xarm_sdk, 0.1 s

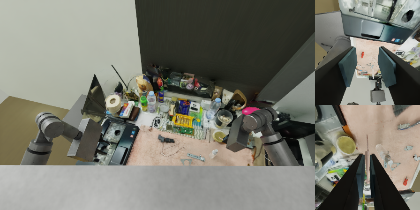R 347 -351 151, 4 11 -99, -88 47 1, 7. L 291 240 194, -3 -41 -91, 100 -9 0, 34. Base. Camera 72 1 875, 56 0 -83, 0 -100 1
right.set_servo_cartesian([347.0, -351.1, 150.8, 179.2, 6.8, -117.9])
right.set_gripper_position(70)
left.set_servo_cartesian([291.2, 239.8, 193.6, 179.7, 24.2, 84.7])
left.set_gripper_position(353)
base.move(0.0, 0.0, 0.0)

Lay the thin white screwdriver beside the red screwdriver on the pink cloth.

right.set_servo_cartesian([363.4, -291.7, 154.1, 182.2, 9.5, -99.0])
right.set_gripper_position(38)
left.set_servo_cartesian([291.1, 239.8, 193.5, 179.7, 24.2, 84.8])
